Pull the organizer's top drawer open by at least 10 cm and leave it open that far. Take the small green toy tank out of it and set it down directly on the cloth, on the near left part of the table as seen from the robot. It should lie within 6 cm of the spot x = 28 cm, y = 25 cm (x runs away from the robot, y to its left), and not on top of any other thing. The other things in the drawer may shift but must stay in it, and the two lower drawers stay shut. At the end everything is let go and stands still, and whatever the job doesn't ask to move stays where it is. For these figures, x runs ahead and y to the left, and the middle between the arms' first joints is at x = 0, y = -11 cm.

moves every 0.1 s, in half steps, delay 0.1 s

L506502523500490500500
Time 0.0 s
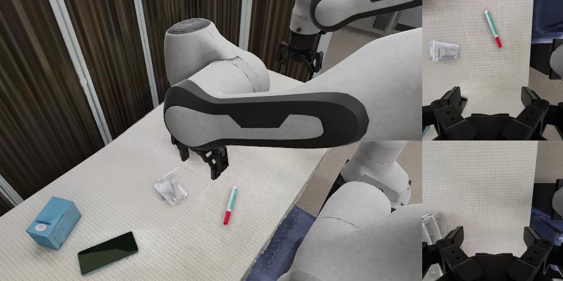C545 R570632453501600498579497438085e663546381 L493632355503600498577497437085e584546282

L512502543501478502500
L520504572503466500500
L527508592503458500500
L520510579502464499500
L521514584502462499500
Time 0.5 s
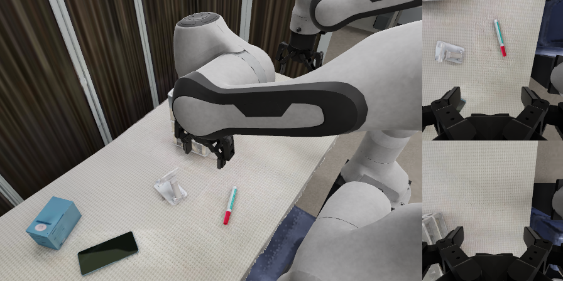C545 R570632453501600498579497438085e663546381 L497631364501600500587499451085e584545285

L519514588503458498500
L515514575503464498500
L517516581503462498500
L519518588504458499500
L516516573504466499500
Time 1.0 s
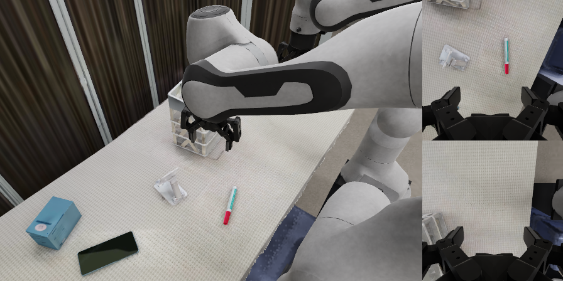C545 R570632453501600498579497438085e663546381 L500633378500600503596501473085e581543290

L518518579504462499500
L519520585504456499500
L515518568504464499500
L515522575506462498500
L514526581507456500500
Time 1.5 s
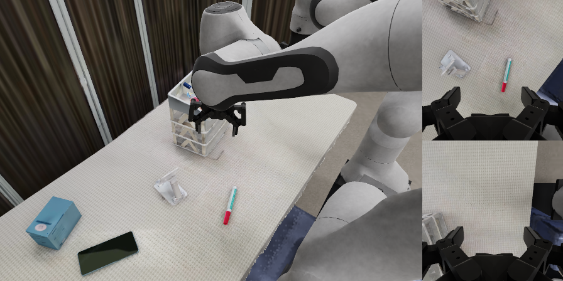C545 R570632453501600498579497438085e663546381 L504635390498600506600503494085e578541296

L509522563506464498500
L510528569507462500500
L511530576507456500500
L512538585511450502500
L515544593511448502500
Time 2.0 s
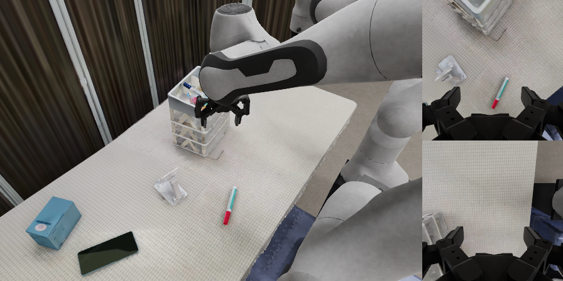C545 R570632453501600498579497438085e663546381 L507639403493599510598505520085e574540302

L514550591514446502500
L512552588514446502500
L505558583514446505500
L502560578515448507500
L501568573516448508500
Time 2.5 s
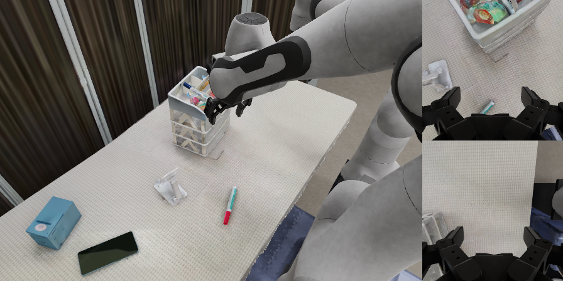C545 R570632453501600498579497438085e663546381 L510647418485598516586505551085e569539312

L502572570517448507500
L500574562519452506500
L500572554518458504500
L498564546517466503500
L498554538516472501500
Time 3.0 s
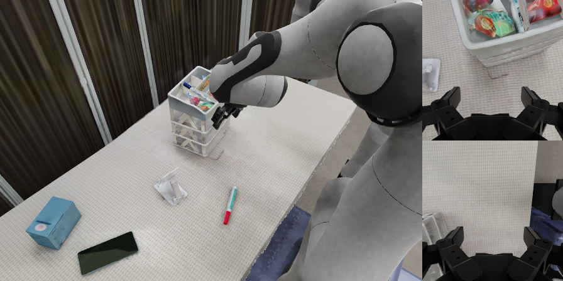C545 R570632453501600498579497438085e663546381 L511659426470594519567507574085e558540321

L497546534514476499500
L500538530513480498500
L500532524510484497500
L501528522510488497500
L499526516509488499500
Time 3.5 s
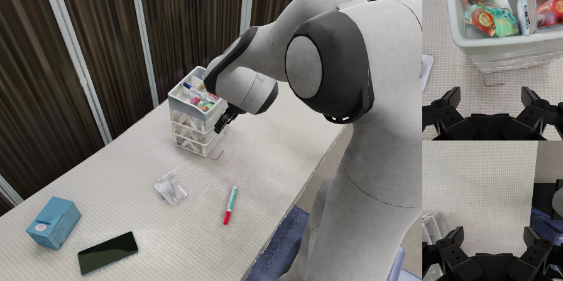C545 R570632453501600498579497438085e663546381 L510665430466592521559503581085e547541325

L498528514507488500500
L499528513507490500500
L501524512504492499500
L501518509502494499500
L500512507
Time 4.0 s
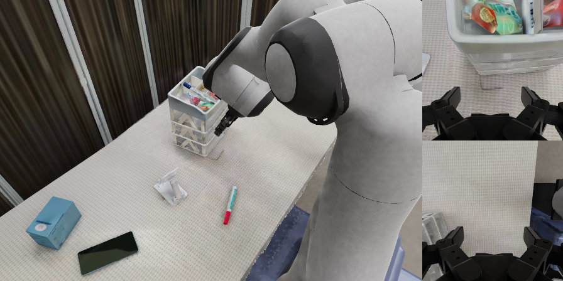C545 R570632453501600498579497438085e663546381 L510668431464590523555500584085e542542327

L499508506
L498508504
L498508504
L500508503
L500506503
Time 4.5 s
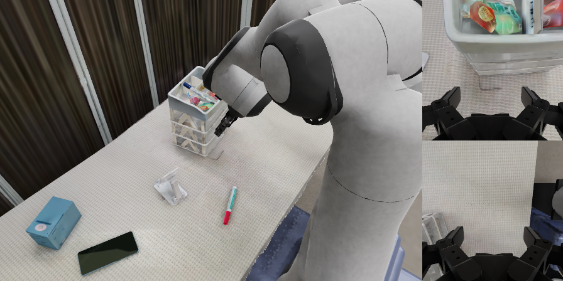C545 R570632453501600498579497438085e663546381 L510669432464590523554500584085e541543328

L500504503
hold
hold
hold
hold
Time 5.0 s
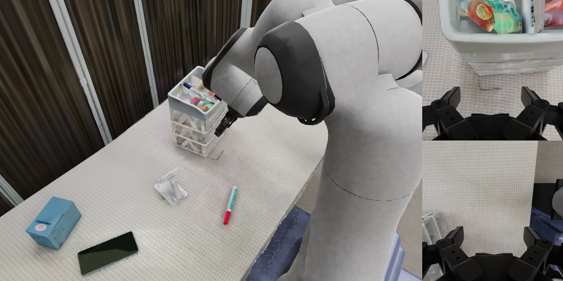C545 R570632453501600498579497438085e663546381 L510670432464591522553500585085e539544329

hold
L486504505
L474510512500498500500
L467514516
L470516520
L477518519
L485514516
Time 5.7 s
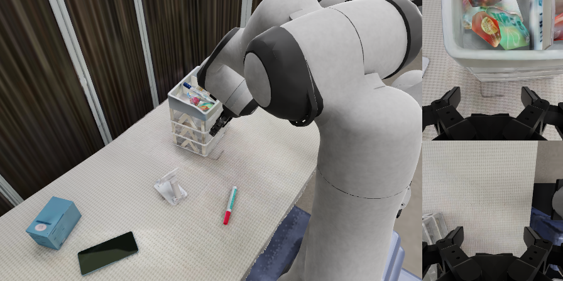C545 R570632453501600498579497438085e663546381 L505671434463590522552501585085e536545330

L489510515
L488506514
L486504515
L485504513
L490504510
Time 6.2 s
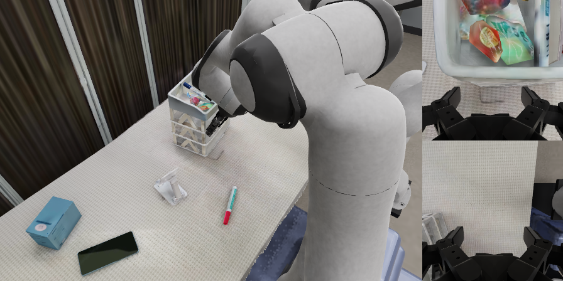C545 R570632453501600498579497438085e663546381 L502672436464591522552500585085e532547331

L496504508
L499502506
L501500504
hold
hold
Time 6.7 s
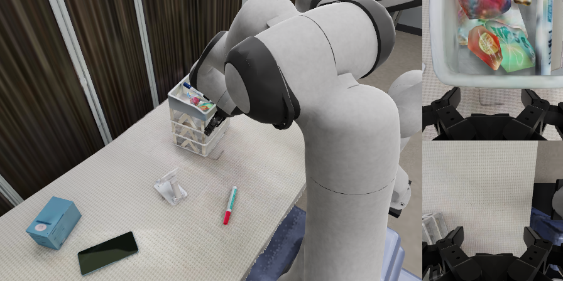C545 R570632453501600498579497438085e663546381 L501673437464591522552500585085e530547332

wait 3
L500500500500500500470
L500500500500500500470
L500500500500500500473
L500500500500500500482
L500500500500500500491
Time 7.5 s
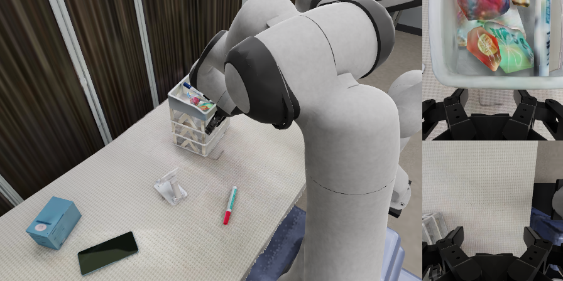C545 R570632453501600498579497438085e663546381 L501673437464591522552500585063e531547332

L500502500500500500492
L500502500500500500492
L500502500500500500492
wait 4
L522502489
L541502478
L567502464
L592502450
L588502451
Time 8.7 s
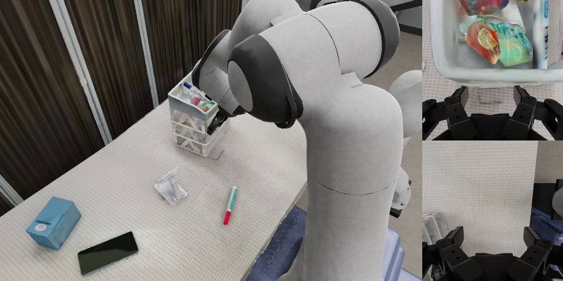C545 R570632453501600498579497438085e663546381 L505673436463590522551500586063e533546331

L592502446
L587502447
L583500447
L566500457
L558500461
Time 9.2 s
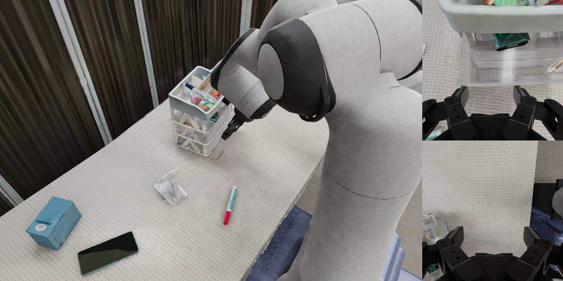C545 R570632453501600498579497438085e663546381 L517673430463590522551500586063e542543329

L550502464
L547502466
L544500468
L539500469
L538502470
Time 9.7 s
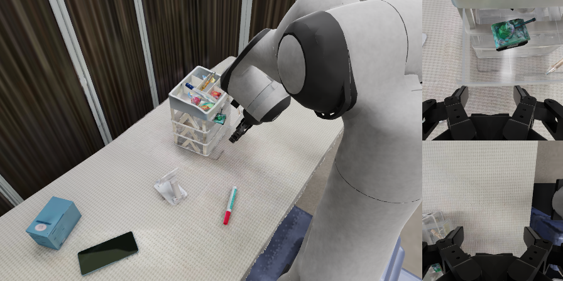C545 R570632453501600498579497438085e663546381 L522673427463590522551500586063e547542327

L536502471
L534502473
L533500474
L527500476
L522502479
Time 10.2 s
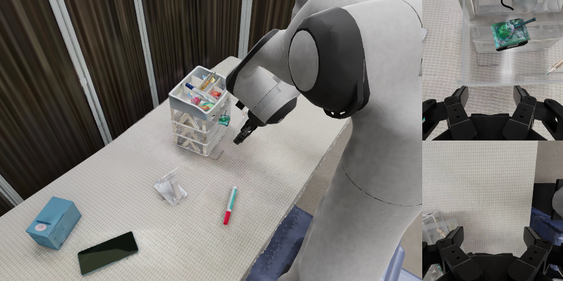C545 R570632453501600498579497438085e663546381 L526673425463590522551500586063e550541326

L519502482
L514502482
L514502482
L513500483
L508500487
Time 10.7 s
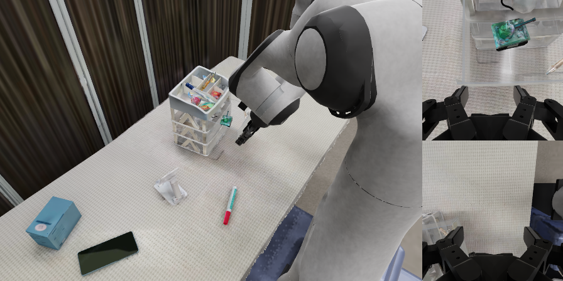C545 R570632453501600498579497438085e663546381 L528673424463590522552500586063e552541325

L501500492
L495500496
L493500500
L491500501
L491502501
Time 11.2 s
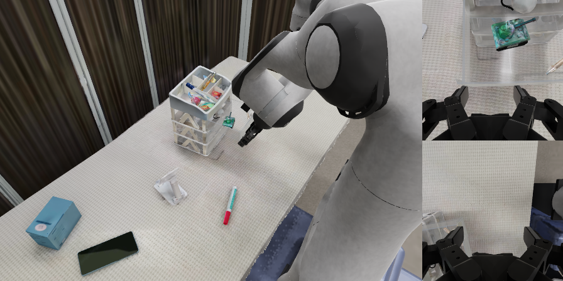C545 R570632453501600498579497438085e663546381 L529673422464590522553500585063e554540324

L491502501
L494502502
L494502502
L497502502
L497502502
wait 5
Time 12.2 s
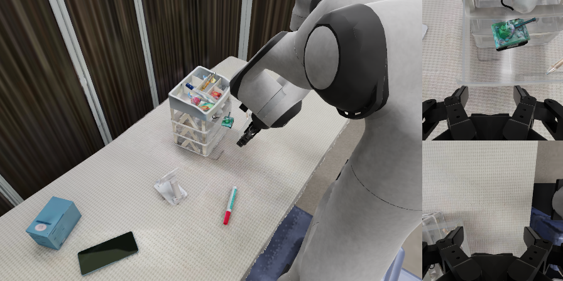C545 R570632453501600498579497438085e663546381 L528673423464591522553500585063e554540324

hold
hold
hold
hold
hold
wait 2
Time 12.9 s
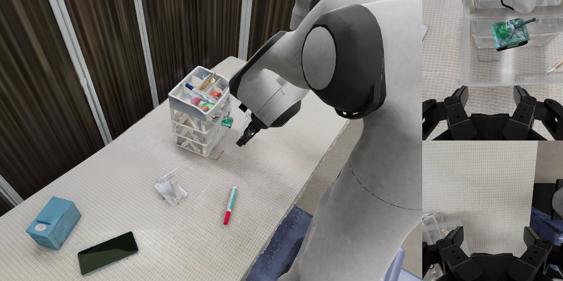C545 R570632453501600498579497438085e663546381 L528673423464590522552500585063e553540325

hold
L503500498499500498514
L503500498500500500509
L502500499500500500509
hold
L500494503
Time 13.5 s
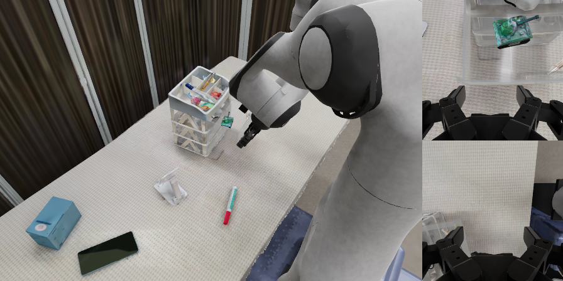C545 R570632453501600498579497438085e663546381 L528674422465591522551499586072e553540325

L498492501
L498492501
L498492501
L498492501
L498492501
L519484492495502494500
L539476482489500485500
L540452481488492479500
